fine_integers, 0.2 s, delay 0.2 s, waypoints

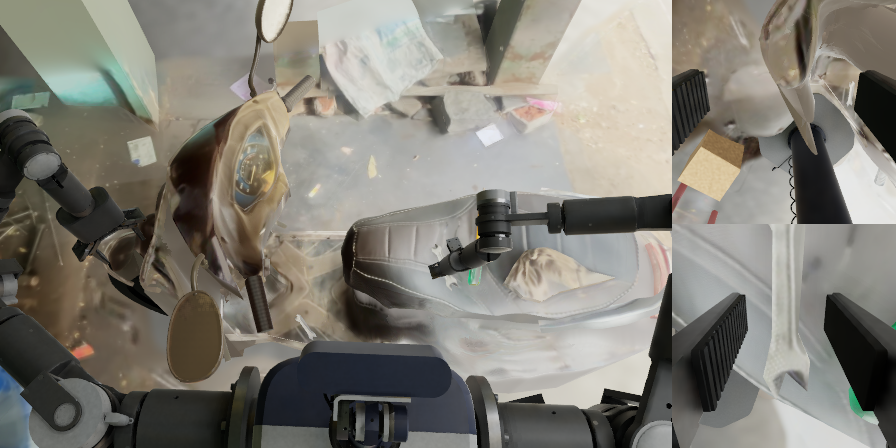R 385 -206 458, 22 5 -97, 31 -95 2, 43. L 345 482 625, 0 0 -100, 65 -76 0, 74. Camera -47 34 1623, 42 2 -91, 4 -100 0
38494,-20630,45837,-30673,-4939,-3503,4281,34455,48225,62525,29438,10884,59,7443

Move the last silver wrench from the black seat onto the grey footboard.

38502,-20830,45437,-30682,-5032,-3524,4424,34449,48222,62518,29446,10873,73,7443
